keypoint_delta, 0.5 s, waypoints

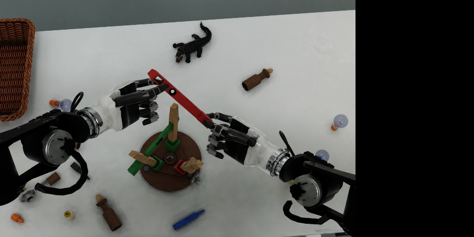R 52 740 298, -69 -54 49, -7 72 69, 13, tips -66 120 166, -74 160 184, -68 118 134, -87 121 123, -107 124 112. L -22 685 348, 89 -28 36, -3 76 65, 6, tips 29 120 188, 31 165 198, 38 127 148, 59 132 142, 80 136 135. Camera 931, 0 93 38, 100 0 0

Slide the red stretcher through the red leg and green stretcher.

R500500501498510509500491491i500500500 L499500501501507506501492493t500500500i500500500m500500500
